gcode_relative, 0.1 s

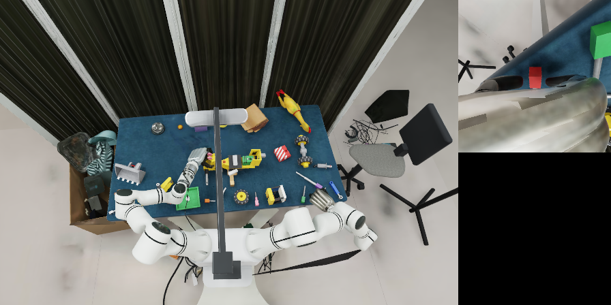R 236 -479 18, 33 -28 -90, 64 77 -1, 31, tips -6 89 124, -20 116 148, -18 82 83, -33 77 73, -53 77 67. L 440 58 100, 2 -69 -72, 100 2 1, 45, tips -4 87 142, 13 127 162, 19 77 104, 39 77 99, 54 76 80. Camera -154 7 1356, 45 -3 -89, -6 -100 0

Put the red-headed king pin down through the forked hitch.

T1 G91 G1 X0.1 Y-0.3 Z-2.7 A0.0 B0.0 C0.0 S37.3
T2 G91 G1 X0.0 Y0.0 Z0.0 A0.0 B0.0 C0.0 S0.0
